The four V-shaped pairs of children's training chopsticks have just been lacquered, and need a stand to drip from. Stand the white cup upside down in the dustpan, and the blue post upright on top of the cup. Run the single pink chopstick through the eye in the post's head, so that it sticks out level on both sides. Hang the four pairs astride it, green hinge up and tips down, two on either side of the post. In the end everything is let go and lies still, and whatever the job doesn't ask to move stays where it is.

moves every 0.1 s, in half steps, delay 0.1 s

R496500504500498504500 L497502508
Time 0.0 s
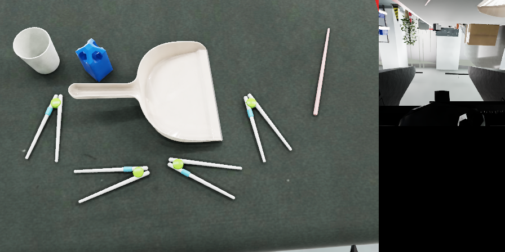C570 R569630251492510599400503491085 L445630243501508600400502500086

R491502509499496508500 L496504518496498500500
R480502518496492520500 L490506537492498499500
R469500527497488528500 L484504553492496499500
R462496532496484536500 L481496566494494499500
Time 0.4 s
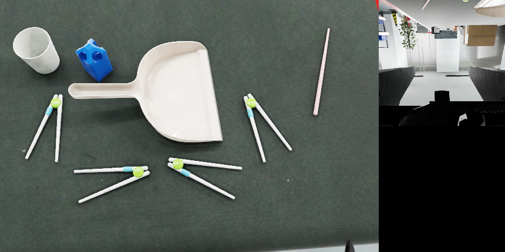C570 R566632254488514598401494488085 L443635249499517599400503499086

R460494534498484540500 L480492572496494500500
R471488523501488528500 L485488549
R471484523499490528500 L485492549498496500500
R465492528494488534500 L479502562492496499500
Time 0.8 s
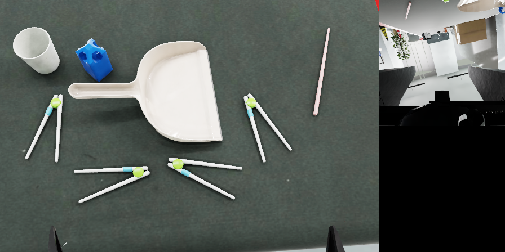C570 R560634259478515596405474482085 L441635259498522598400504497086

R471488523497490526500 L483502546494496499500
R469470529501490528500 L485504547494496499500
R464472536497488532500 L481508560490496499500
R471478529497490526500 L483506546492496499500
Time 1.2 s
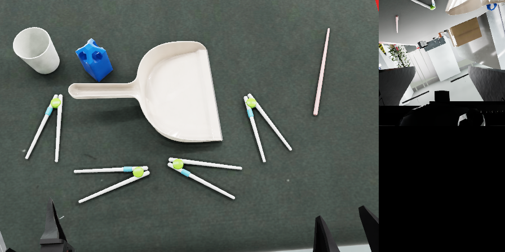C570 R554636263469518593412457479085 L439637269496529596400504495086

R471478529497490528500 L483508546492496499500
R464482536493488531500 L479514560486494498500
R471480529497490526500 L483514546488496499500
R469482529495490526500 L483514544488496499500
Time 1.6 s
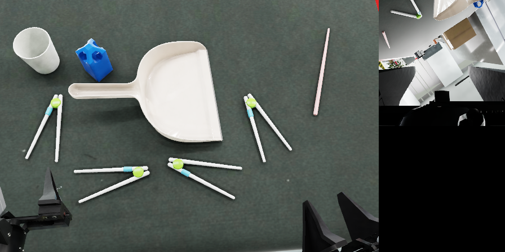C570 R549636267461519590422441479085 L436639278494535593400504493086

R464484536491490531500 L482518558486496498500
R471484529493492523500 L485514545490496499500
R471484529491492525500 L481520542488496499500
R464488534487488531500 L477518560486496498500
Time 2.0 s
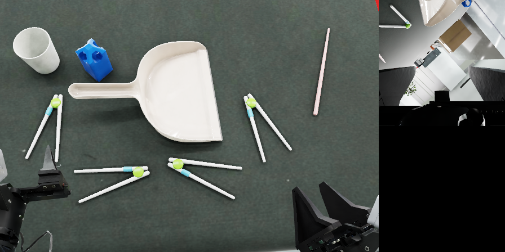C570 R544636272455519587432429481085 L434641287494542591400504491086

R471488527491490523500 L483514544488496499500
R469488527491490525500 L483518542486496498500
R464488536487490529500 L480522558484496498500
R471488529489492523500 L483520544488496499500
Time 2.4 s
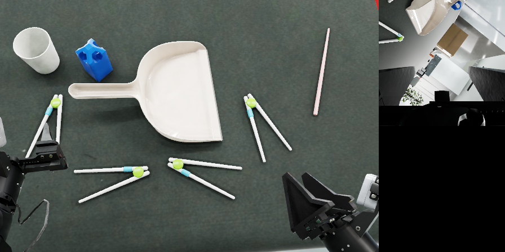C570 R539636277447520582447417485085 L431642298493548587401504489086

R469490529487492523500 L483522542488496499500
R462492534483490528500 L480520558486496498500
R471492527488492521500 L483518542488496499500
R471494527485492523500 L481522542486496498500
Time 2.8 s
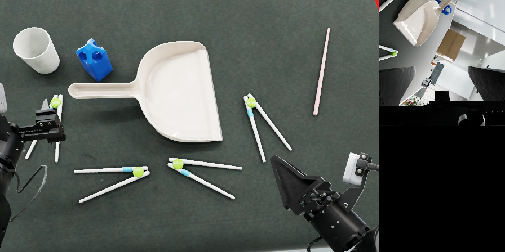C570 R534636281441519578459409492085 L429645307492554584401504488086

R464496534481490526500 L480524558484496498500
R471496527486492521500 L481522542488496499500
R471496527484492520500 L482526540484496498500
R464496534477490526500 L478526556482496498500
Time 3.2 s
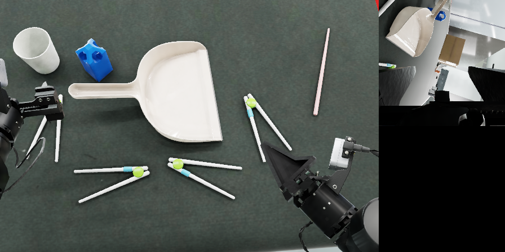C570 R529636285435519573472404501085 L426646316491560579401504486086

R471496527484492520500 L484524540486496498500
R471500523482492518500 L484532534488496499500
R469498527482492518500 L483530542488498499500
R469496527482492518500 L483528542488498499500
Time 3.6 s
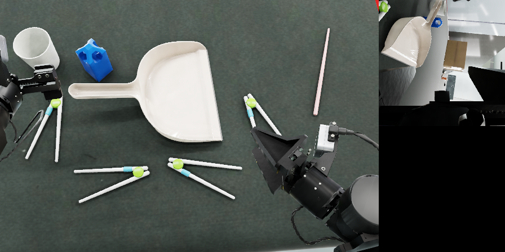C570 R524636290429520568484402512085 L424649325491565575401503485086

R473498523484494516500 L487530531490498499500
R478498522486494515500 L489532523494498499500
R482498518489496511500 L490530519
R484498514491496509500 L490526517
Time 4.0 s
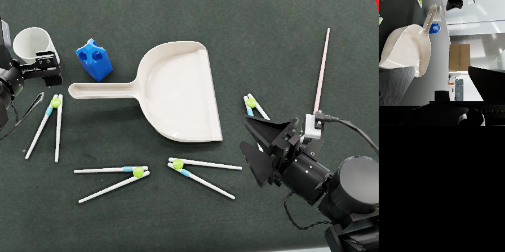C570 R521636293426520564493403521085 L423652330491568573401503485086

R484498514493496507500 L490522515496498500500
R487496513495496506500 L491520511
R487496511495496506500 L491522509
R487496513495496506500 L491524511
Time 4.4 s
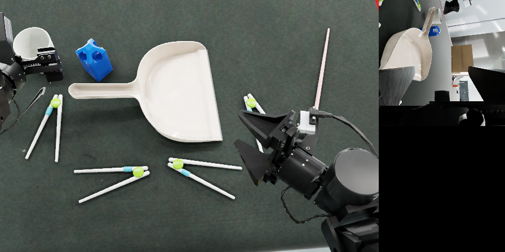C570 R519636294425520563496403525085 L422653333491568572401503485086

R487498513495496506500 L491526513
R489496511 L493522507
R493496507 L494516501
R493496507 L494512501
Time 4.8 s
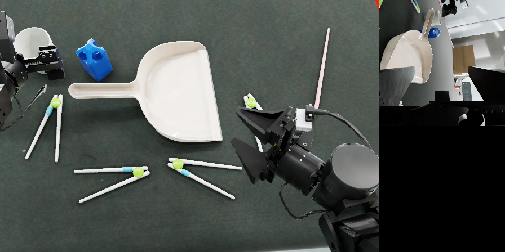C570 R518636295424520561498404528085 L422655334491569572401503485086

R493496507 L494512501
R495496508 L494512501
R496496504 L494514501
L494512499
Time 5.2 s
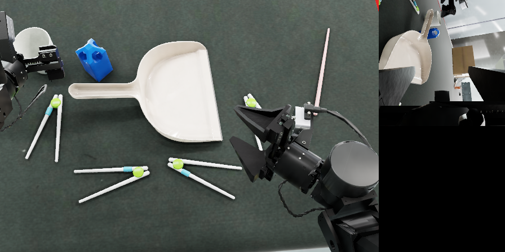C570 R518636296423519561498404527085 L422656334491569572401503484086

L496506500
hold
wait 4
L498512516
L497526532
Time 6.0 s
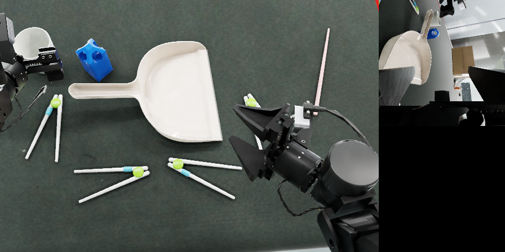C570 R517635296423519561498404527085 L421656336490569572401503484086

L496536534
L499536528
L499526524
L502518520
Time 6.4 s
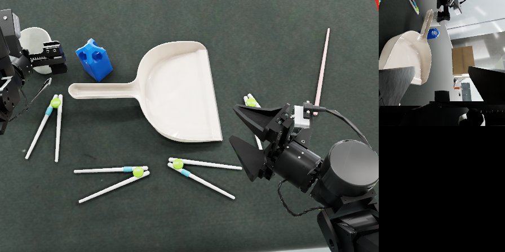C570 R517635296423519561498404527085 L420663342490569572401503484086

L502516516
L503514512
L503514510
L505514509
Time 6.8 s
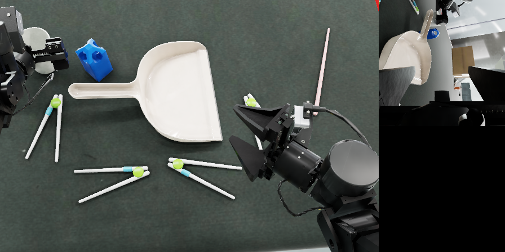C570 R517635296423519561498404527085 L420665345490569572401503483086

L505514509
L505514511
L503512506
L504508500
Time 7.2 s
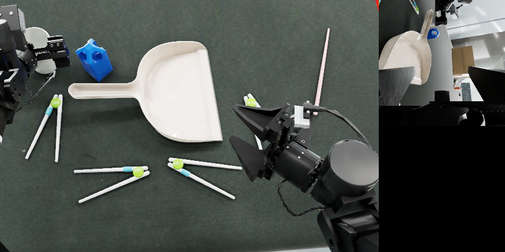C570 R517635296423519561498404527085 L419667347490569572401503483086

L504504500
L504502500
L504502498
L504502498
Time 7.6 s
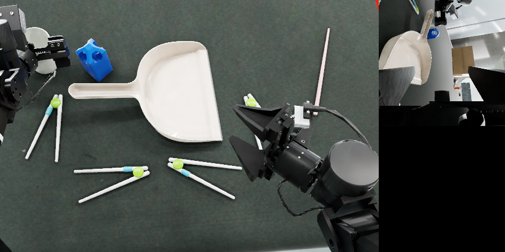C570 R517635296423519561498404527085 L420667347490569572401503483086

L504502498
hold
hold
hold
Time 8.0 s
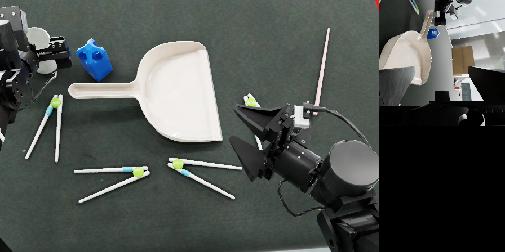C570 R517635296423519561498404527085 L420668347490569571401503484086

hold
L500500500500500500466
L500498500500500500466
L500498502500500500479
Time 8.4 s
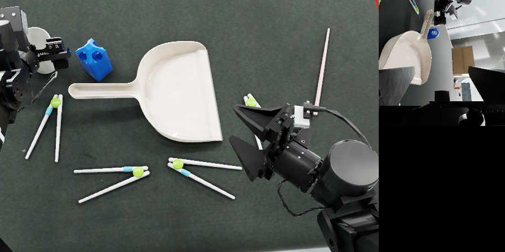C570 R517635296423519561498404527085 L420668347490570571401503484073

L500498502500500500480
L500498502500500500480
hold
L500492500
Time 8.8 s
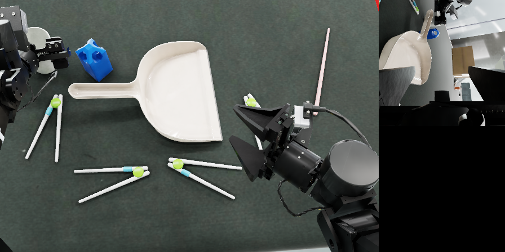C570 R517635296423519561498404527085 L420668347490570571401503484073

L500484500
L500456496
L501430492
L506404485504500498490
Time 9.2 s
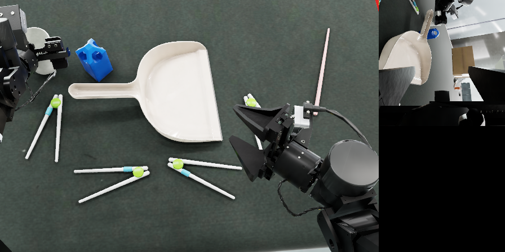C570 R517635296423519561498404527085 L420663345491571570401503484073

L509392477506498497490
L526410469507496489490
L538432466508494481490
L556454470513494471490
